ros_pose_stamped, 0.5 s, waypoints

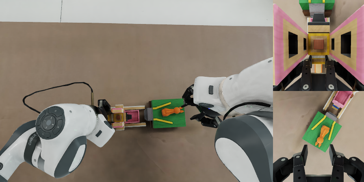R 473 -188 277, -15 22 -96, 82 57 0, 47. L 449 87 150, 2 -27 -96, -100 -6 -1, 32. Camera 452 1 864, 15 -2 -99, 0 -100 2
right_pose: {position: {x: 0.4727, y: -0.1879, z: 0.2770}, orientation: {x: -0.461, y: -0.878, z: -0.062, w: 0.119}}
right_gripper: {position: 0.0467}
left_pose: {position: {x: 0.4494, y: 0.0873, z: 0.1505}, orientation: {x: 0.721, y: -0.680, z: 0.100, w: 0.089}}
left_gripper: {position: 0.0319}

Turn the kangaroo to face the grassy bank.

right_pose: {position: {x: 0.4728, y: -0.1878, z: 0.2769}, orientation: {x: -0.460, y: -0.878, z: -0.062, w: 0.119}}
right_gripper: {position: 0.0461}
left_pose: {position: {x: 0.4532, y: 0.0731, z: 0.1465}, orientation: {x: 0.725, y: -0.676, z: 0.096, w: 0.091}}
left_gripper: {position: 0.0000}
